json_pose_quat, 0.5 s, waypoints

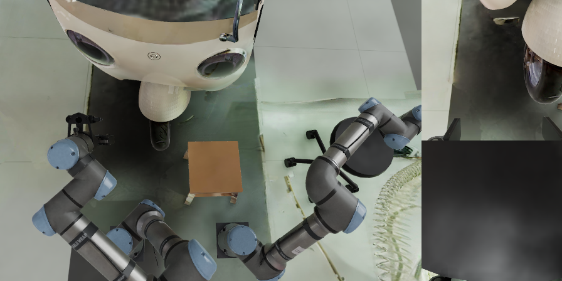R 452 -969 389, 8 -20 -98, 91 41 -1, 87. L 374 312 566, 48 0 -88, 1 -100 1, 88. Camera 7 6 1596, 32 -11 -94, -3 -99 10
{"right": {"position": [0.452, -0.969, 0.389], "rotation": [0.088, 0.542, 0.834, -0.061], "gripper": 0.087}, "left": {"position": [0.374, 0.312, 0.566], "rotation": [0.001, 0.969, 0.008, 0.246], "gripper": 0.088}}

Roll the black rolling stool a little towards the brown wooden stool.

{"right": {"position": [0.429, -0.915, 0.392], "rotation": [0.080, 0.543, 0.834, -0.054]}}
